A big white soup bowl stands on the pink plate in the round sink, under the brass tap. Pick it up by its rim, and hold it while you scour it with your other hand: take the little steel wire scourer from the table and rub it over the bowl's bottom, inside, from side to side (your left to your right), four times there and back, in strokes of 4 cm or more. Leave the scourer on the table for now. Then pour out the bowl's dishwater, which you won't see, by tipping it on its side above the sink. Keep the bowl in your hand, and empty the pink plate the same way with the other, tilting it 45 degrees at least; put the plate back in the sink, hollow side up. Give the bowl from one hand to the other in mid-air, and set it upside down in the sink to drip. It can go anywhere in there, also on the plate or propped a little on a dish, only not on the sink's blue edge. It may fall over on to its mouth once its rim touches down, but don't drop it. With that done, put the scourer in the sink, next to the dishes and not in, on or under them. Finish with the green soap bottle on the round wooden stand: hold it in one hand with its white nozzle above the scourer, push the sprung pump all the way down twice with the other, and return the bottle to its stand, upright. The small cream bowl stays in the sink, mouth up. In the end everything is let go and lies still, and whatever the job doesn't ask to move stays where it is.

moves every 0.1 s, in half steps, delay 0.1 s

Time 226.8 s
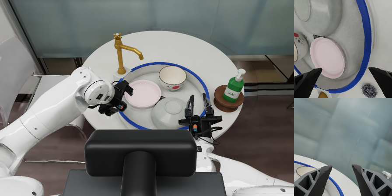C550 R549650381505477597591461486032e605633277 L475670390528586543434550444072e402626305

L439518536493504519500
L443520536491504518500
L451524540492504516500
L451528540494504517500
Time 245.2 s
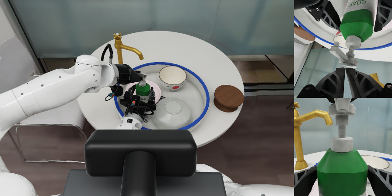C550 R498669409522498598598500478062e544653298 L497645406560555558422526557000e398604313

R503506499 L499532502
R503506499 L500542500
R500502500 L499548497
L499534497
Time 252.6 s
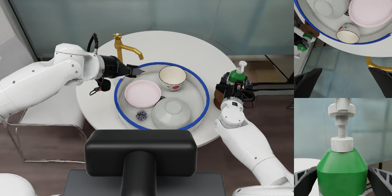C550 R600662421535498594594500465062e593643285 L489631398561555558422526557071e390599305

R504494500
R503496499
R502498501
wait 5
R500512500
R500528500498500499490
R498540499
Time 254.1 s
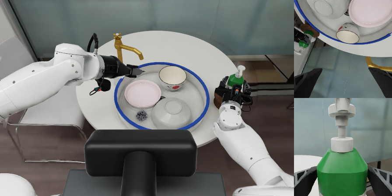C550 R600668421536499593593499464071e590644287 L489631398561555558422526557071e390599305

R498508499
R499508497
R499510497
R499510497
R490510475
R481510450
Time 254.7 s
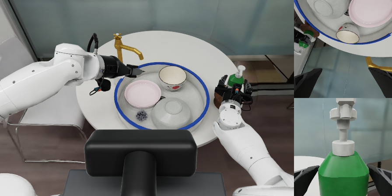C550 R600667420536498593593499464072e591644285 L489631398561555558422526557071e390599305

R477516439
R480516443
R483514453
R488512462
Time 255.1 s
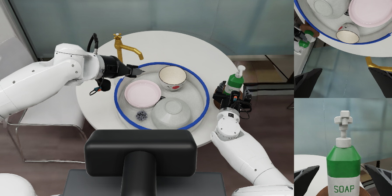C550 R596668410536499593593499464072e594644278 L489631398561555558422526557071e390599305

R494510477
R495510479
R493508478
R493510478
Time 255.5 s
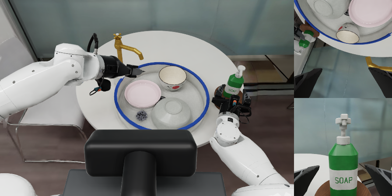C550 R594668406536499593593499464072e596644275 L489631398561555558422526557071e390599305

R495510479
R497508480
R496508482
R496508482e497504483
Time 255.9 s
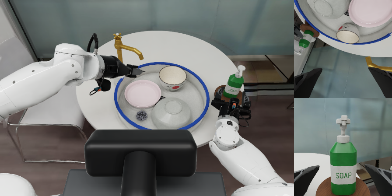C550 R593668403536499593593499464072e596644273 L489631398561555558422526557071e390599305

R497510487e496506487
R497512492
R496510496
R497510496
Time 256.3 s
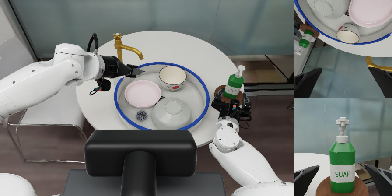C550 R593668402536499593593499464072e596644271 L489631398561555558422526557071e390599305

R497510496
R497510496
R497510496
R497510496
R497510496
R499508497
R499506497
R499504497
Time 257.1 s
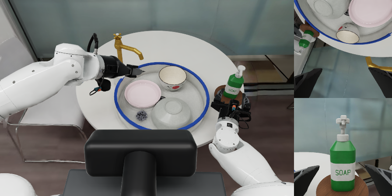C550 R593668402536499593593499464072e596644271 L489631398561555558422526557071e390599305

hold
hold
hold
hold
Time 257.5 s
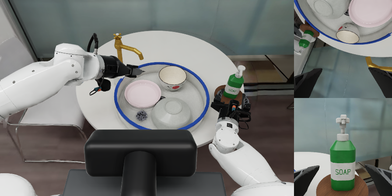C550 R593669401536499593593499464072e596644271 L489631398561555558422526557071e390599305

hold
hold
hold
hold
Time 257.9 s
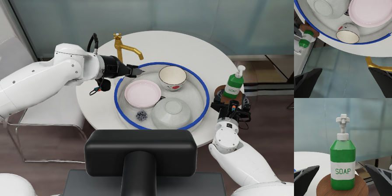C550 R593669401536500593593498464072e596644271 L489631398561555558422526557071e390599305

hold
hold
hold
hold
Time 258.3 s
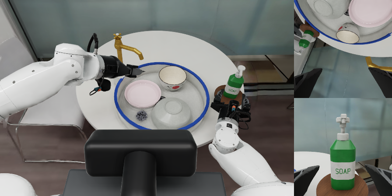C550 R593669401536500593593498464072e596644271 L489631398561555558422526557071e390599305

done
